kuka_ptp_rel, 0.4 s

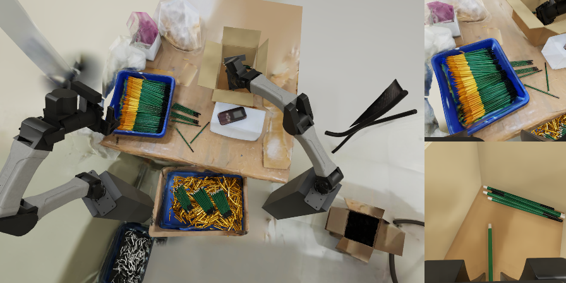R joints -13 152 134 -33 19 20, 518 -124 21, 67 12 -73, 19 -98 2, 20. L joints 25 55 70 -56 4 3, 212 354 265, 63 -40 -66, -54 -84 0, 73. Camera -164 3 1000, 36 -1 -93, -2 -100 1

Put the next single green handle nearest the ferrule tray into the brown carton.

R: PTP_REL {A1 4.84, A2 -9.47, A3 5.18, A4 -10.73, A5 1.05, A6 0.86}
L: GRIP(73.8)
